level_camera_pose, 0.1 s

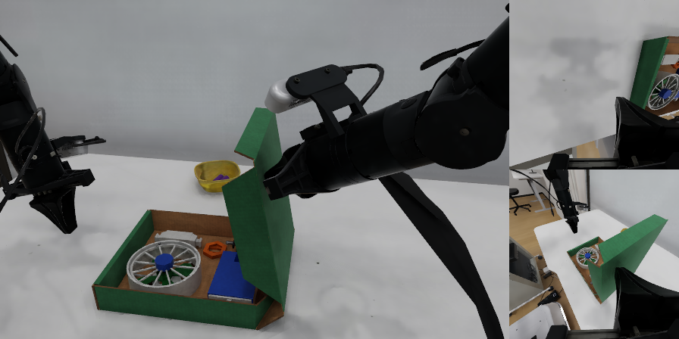R 25 223 422, -59 55 59, 70 0 71, 0. L -289 364 536, 26 96 -5, 95 -26 -16, 0. Camera 435, 0 45 89, 100 0 0
R506556356441555559570500571000 L428591384526596495595474484000

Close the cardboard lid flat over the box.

R499557357441555559570500571000
